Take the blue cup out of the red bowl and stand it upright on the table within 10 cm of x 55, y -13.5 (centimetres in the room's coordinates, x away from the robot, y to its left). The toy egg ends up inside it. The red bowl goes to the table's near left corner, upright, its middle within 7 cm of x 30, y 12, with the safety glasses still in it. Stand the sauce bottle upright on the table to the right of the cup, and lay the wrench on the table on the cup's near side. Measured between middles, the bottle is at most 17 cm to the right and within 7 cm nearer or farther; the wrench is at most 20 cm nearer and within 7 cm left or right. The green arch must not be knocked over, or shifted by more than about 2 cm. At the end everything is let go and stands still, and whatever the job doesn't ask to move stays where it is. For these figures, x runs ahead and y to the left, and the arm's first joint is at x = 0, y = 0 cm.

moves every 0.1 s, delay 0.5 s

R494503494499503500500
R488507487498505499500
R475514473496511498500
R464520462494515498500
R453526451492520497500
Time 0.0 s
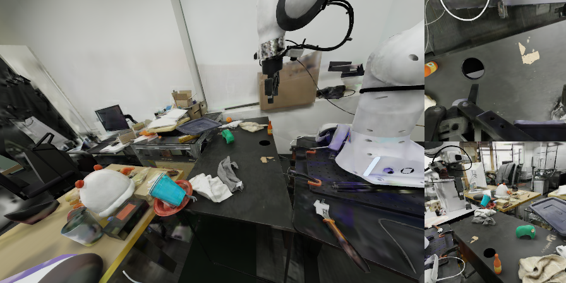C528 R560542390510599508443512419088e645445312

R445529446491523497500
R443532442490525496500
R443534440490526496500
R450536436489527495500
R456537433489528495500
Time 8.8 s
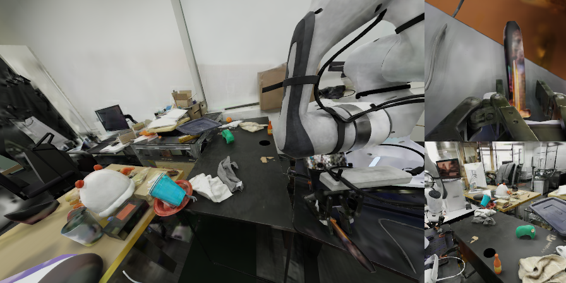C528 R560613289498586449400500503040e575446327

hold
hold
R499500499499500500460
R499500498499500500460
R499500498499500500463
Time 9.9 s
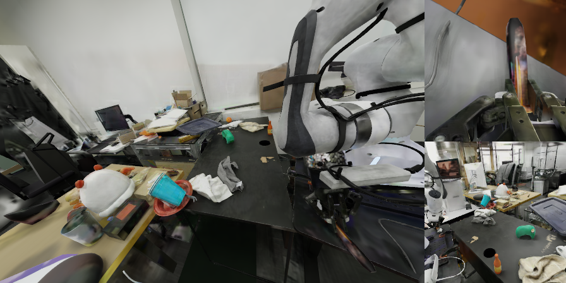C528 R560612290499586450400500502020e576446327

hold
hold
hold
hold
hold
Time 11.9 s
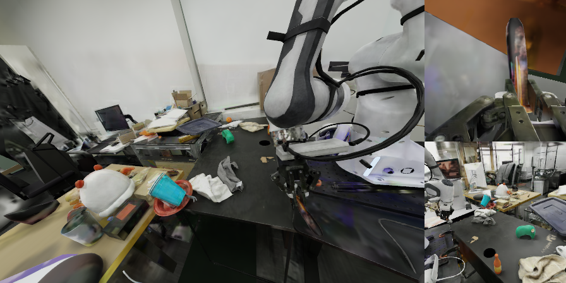C528 R540599306498587451400501505019e592439332

R477502586499506500490
R482503589499506500490
R491503588499505501490
R497503586499505501490
R504505586499504501490
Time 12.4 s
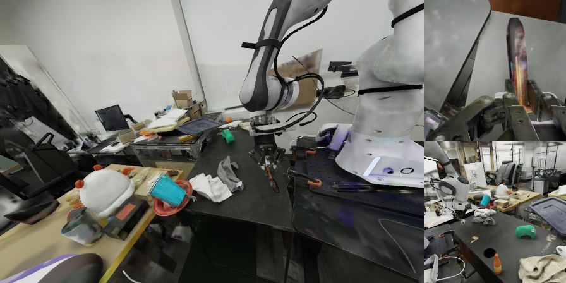C528 R532596337495587451401501512019e591440342

R508506587500503502490
R506512587500502502490
R503518586500502502490
R495529573
R489538561
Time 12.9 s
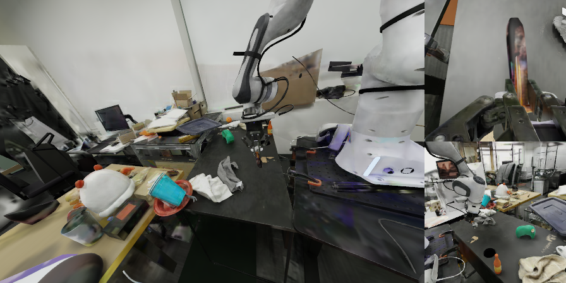C528 R532596368492587451402502520019e589443353

R486542541
R485541526500497502490
R486536516500498502490
R485530513501498503490
R485525512502499504490
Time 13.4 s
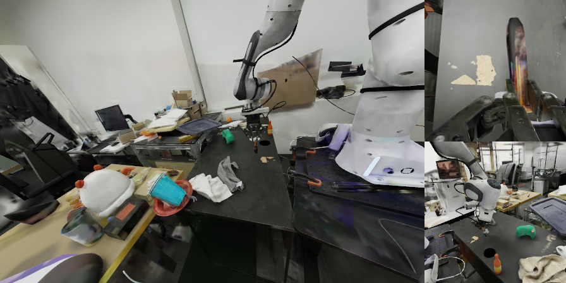C528 R538600396488587451404502527019e585448365

R484522513502500505490
R485517513503500505490
R486512513503500505490
R486509512503500505490
R486506512503500505490
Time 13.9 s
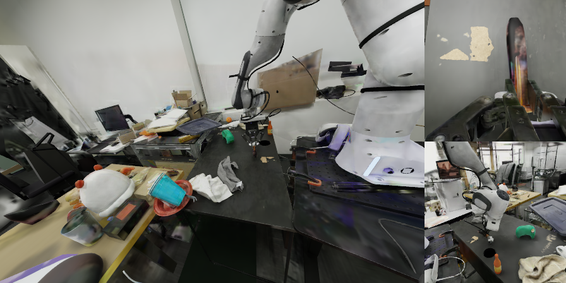C528 R538612402492586449403505525019e577457374

R486506511503500505490
R487505511503501505490
R489505509503500504490
R494505506502500502490
R497503503
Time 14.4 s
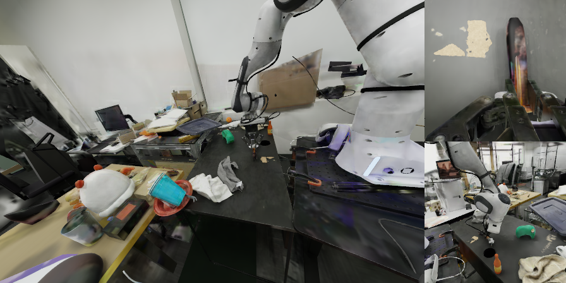C528 R538615402492585449403505524019e575460377

R499501501
hold
hold
hold
hold
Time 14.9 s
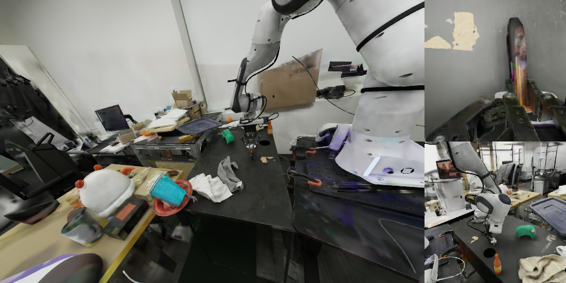C528 R534616405488586451403501525019e574461377

R501500499500500500525
R501500499500500500524
R501500499500500500524
R501500499500500500516
R501500499500500500508
hold
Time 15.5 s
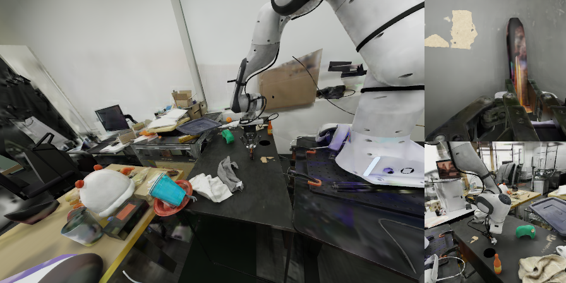C528 R534617405488586451403501525019e574461377

hold
hold
hold
hold
hold
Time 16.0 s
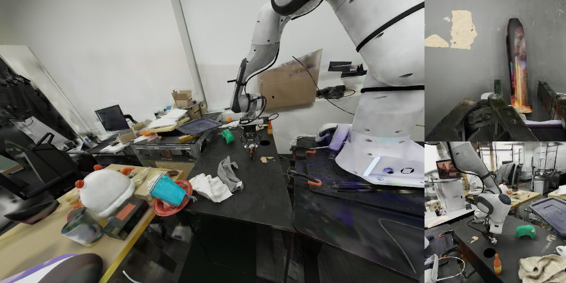C528 R534617405488586451403500525044e574461377

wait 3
R500489500
R500479500
R497460498501498500500
R495444494501496500500
R482434479504487500500
R471430467507481500500
R457437453509475500500
R449446444511473500500
R445457441511472499500
R445466443512473499500
R443472448513473500500
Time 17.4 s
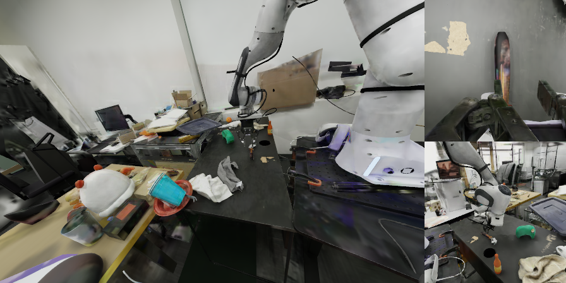C528 R529605405488588453402496518044e578455371

R439476453514474501500
R435478456514474501500
R432479457514474501500
R430481458514474502500
R428484458513474501500
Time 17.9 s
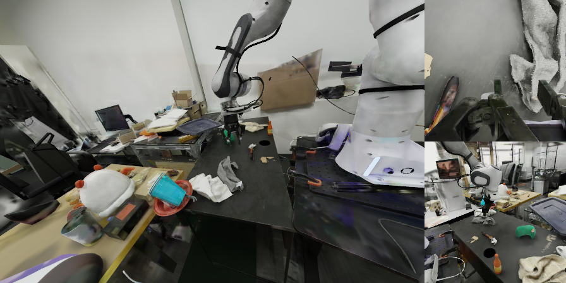C528 R507587383499593462402491480044e580447356

R428486457513475500500
R427487457513475500500
R426487458514475500500
R425486458514475500500
R425486458514475500500
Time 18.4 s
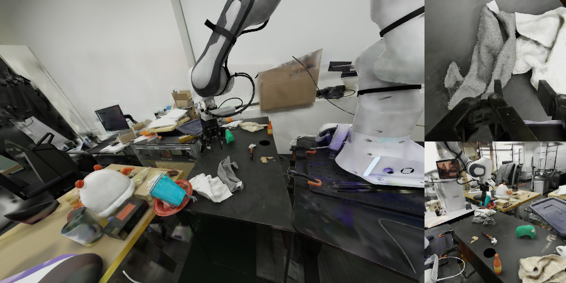C528 R482577362504598478417491445044e576447348

R423486458515475500500
R425487460515475500500
R426488463514475500500
R433491470513479500500
R440493476512482500500
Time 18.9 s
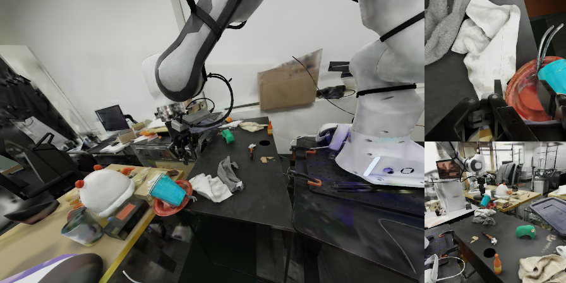C528 R456570342503600494442496418044e564454342

R452497486510486500500
R462499492509490500500
R475501501508494499500
R485501506507497499500
R491501509506499499500
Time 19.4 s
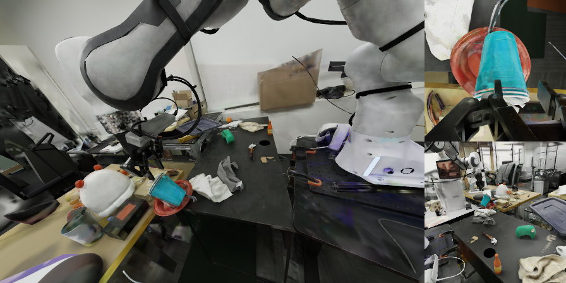C528 R432563323499600507471506405044e550467334

R495500510506500499500
R497500510506500498500
R499500509506500498500
R498501506505500499500
R498501503503500500500
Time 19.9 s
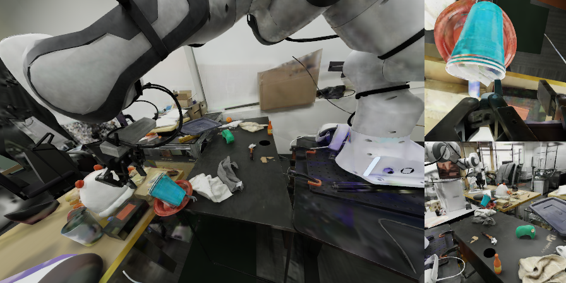C528 R422562318496599511482510402044e543478330

R499501502
hold
R500499502
hold
hold
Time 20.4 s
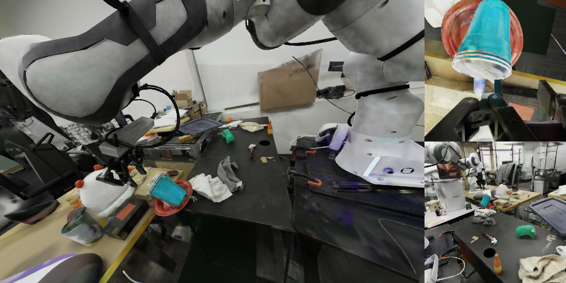C528 R421562320497599515483514403044e542480329

hold
hold
hold
hold
hold
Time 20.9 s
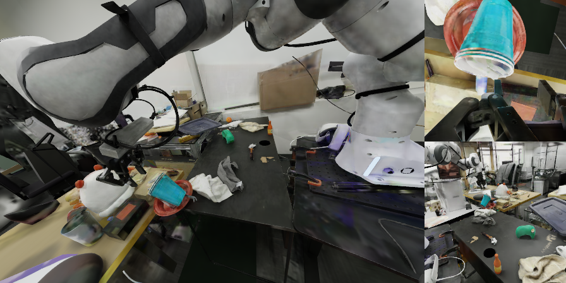C528 R420562320497599516482515403044e541481329

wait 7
R499507501500501500494
R496515502500502500494
R494524504500502500495
R492531505
R490535506
R488536506
R488534506500501503500
R489531505499501503500
R489523505499500503500
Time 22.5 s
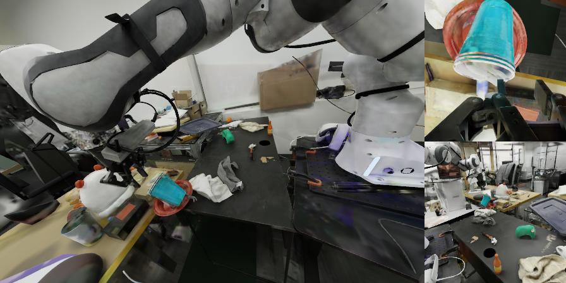C528 R421565321499599516481516403037e541482329

R490519504499500503500
R491516504500500503500
R491514504
R491512504
R491512504
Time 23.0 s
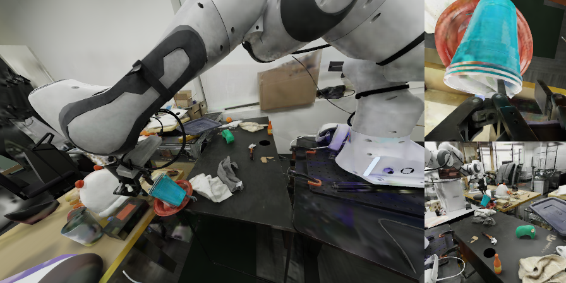C528 R421578322500599516480516403037e538487329

R491511504
R491512504
R491511504
R491509504
R491506504
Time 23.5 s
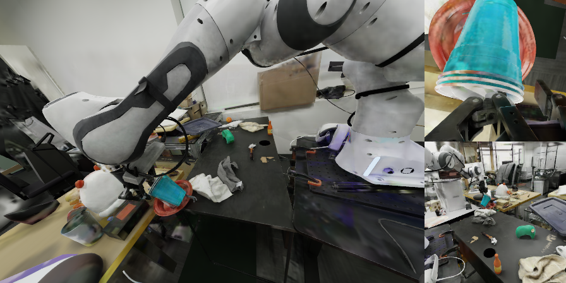C528 R420583323500599516479516403037e537490329

R491503503
R491502503
R491502503
R493502503
R495502502
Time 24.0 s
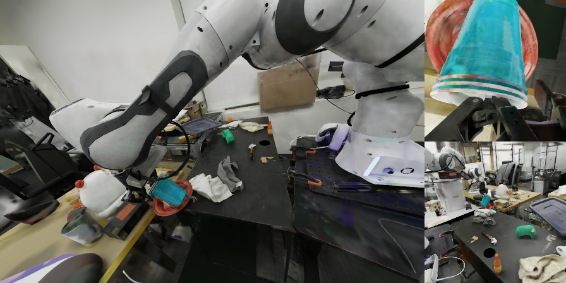C528 R420586323500599516479516403037e537491329

R497501500
R498500499
hold
hold
hold
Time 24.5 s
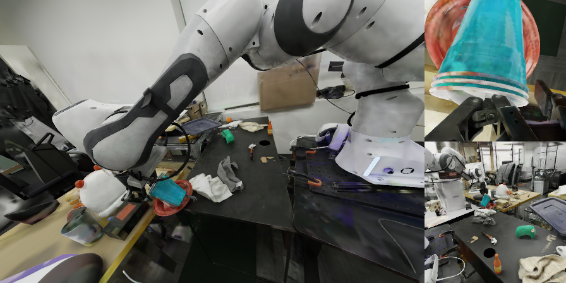C528 R419587324498599516479516403037e537492330

hold
hold
hold
hold
hold
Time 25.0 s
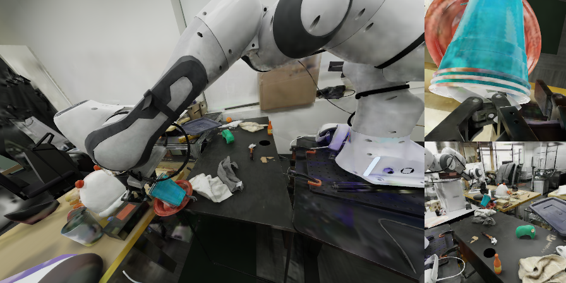C528 R418587324497599516479515403037e536492330

hold
R501500500500500500462
R501500500500500500462
R501500500500500500465
R501500500500500500474
R501500500500500500484
R501500500500500500491
R501500500500500500491
R501500500500500500491
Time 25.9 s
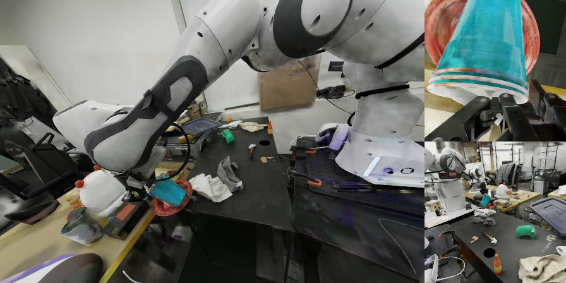C528 R418587324497599516479515403021e536492330

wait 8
R500492501
R498483501
R496471502
R495460503
R507461519501493495492
R519466533502486491492
R534481552503477487492
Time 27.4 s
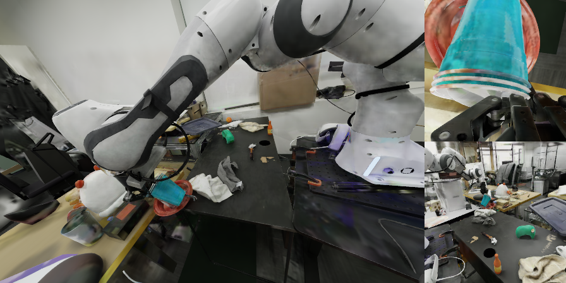C528 R418587324497599516479515403008e537492330

R547493564505472484492
R557501570505469482492
R562503570506467481492
R563501568505466482492
R562500566505466482492
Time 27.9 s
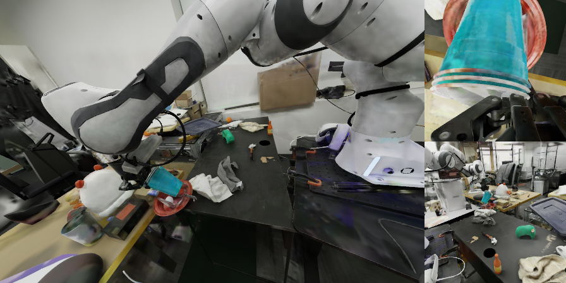C528 R418577329498598518485517403008e538488331

R561499565505466483492
R559500566504466484492
R558501566504466484492
R557501568504466484492
R555504569504467485492
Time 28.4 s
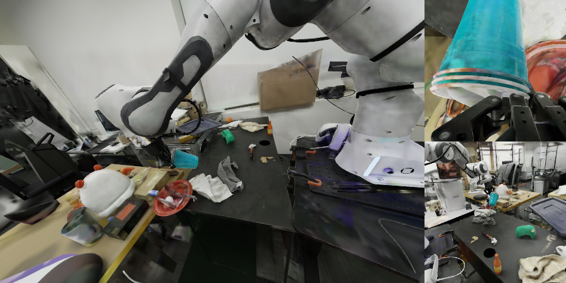C528 R435580357510596527525524406008e543478341

R554507568504467485492
R552514566504469486492
R550519564504470486492
R542527555503475488492
R535532547502479490492
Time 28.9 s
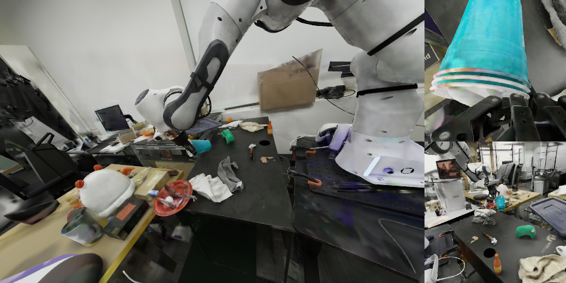C528 R456584383518590539564520426008e550469349

R522533533501485494492
R510534523501489496492
R500529515501493498492
R494523511501495499492
R491517510
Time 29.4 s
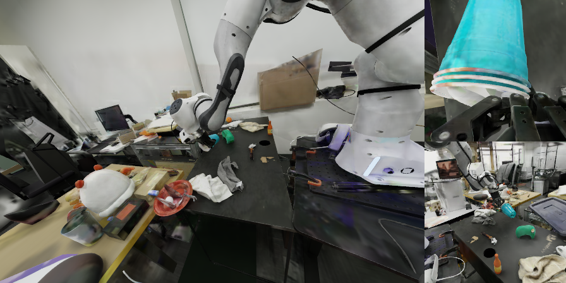C528 R475595406517584551588509454008e555465355

R489514511
R487512512
R486512512
R485507513
R485505512
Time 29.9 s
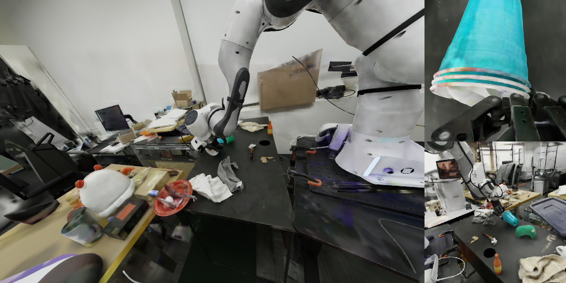C528 R482608411516584552593504464008e553469358

R486504511
R486504511
R487504510
R487504510
R488504509
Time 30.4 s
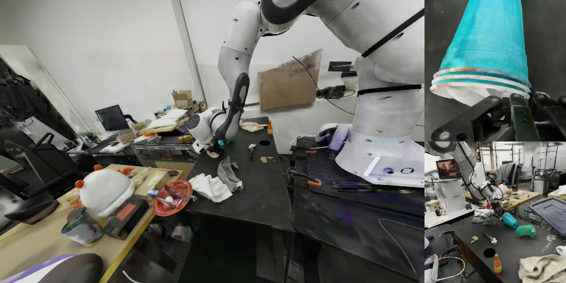C528 R483612411516584552594504465008e552471359

R490503506
R494502503
R498502500
R501502499
R502502498
R503502498
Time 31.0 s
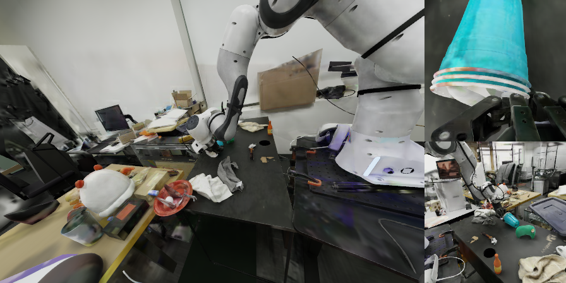C528 R480612413515583554594505465008e551473359

R503502498499500499526
R503502498499500499526
R503502498499500499525
R501498499500501500517
R499493501500501500508
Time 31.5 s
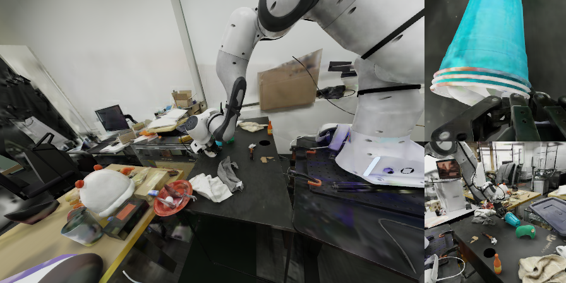C528 R479612414514583554594506465008e550474359

R498491501
R500492501
R502494500
R504495499
R505495499
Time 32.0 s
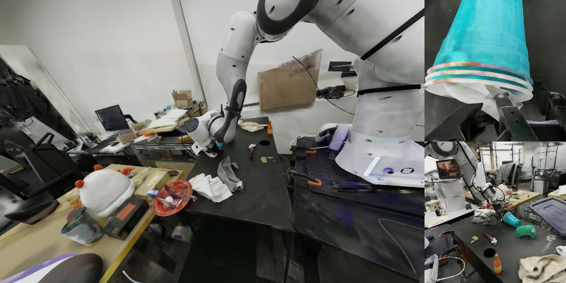C528 R480615413515583554594505466034e549475359

R505496499
R505497499
R505498498
R504500498
R502492492
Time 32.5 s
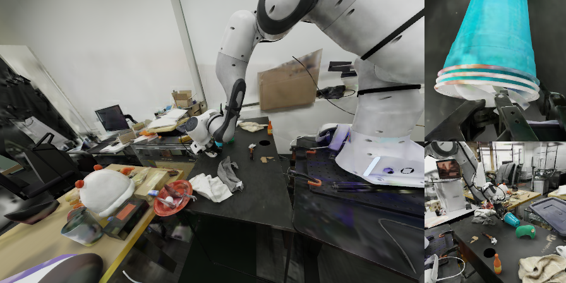C528 R478614414514583554594506465034e549475359

R499484488
R493471478498498500500
R489462470498498500500
R477462455493496501500
R467467443489494502500
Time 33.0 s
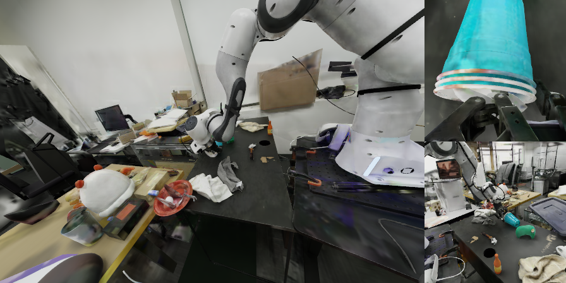C528 R479613414516583554593506464034e550474359

R458474435485492502500
R453479433484491502500
R448482435483491502500
R445484438483491503500
R443486439482491503500
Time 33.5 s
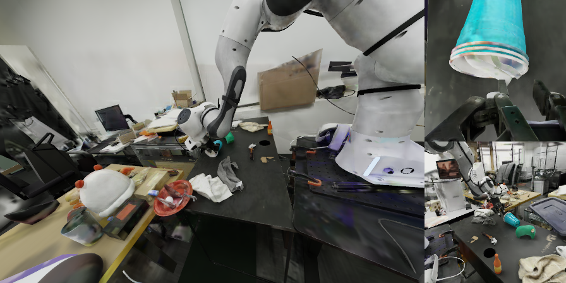C528 R474603403514586550594505466034e553468356

R441488440481491503500
R439491440481492502500
R437493440481492502500
R438496442481493503500
R439497444482493503500
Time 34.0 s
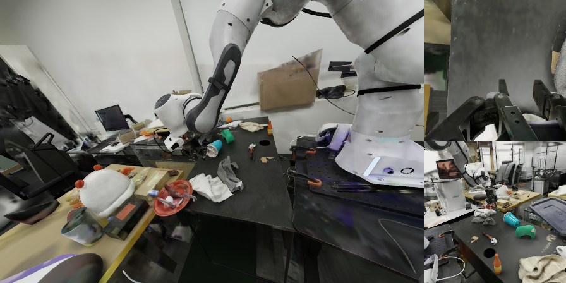C528 R460593377507594533597502475034e554465353

R445500453484494502500
R450502461486495502500
R458505473489497502500
R465507481492498501500
R474509492495499501500
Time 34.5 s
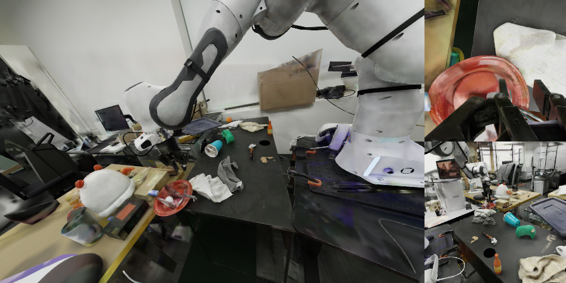C528 R440583348501600509599500488034e549471351

R481510499
R486511504
R489511506
R490510506
R490510505
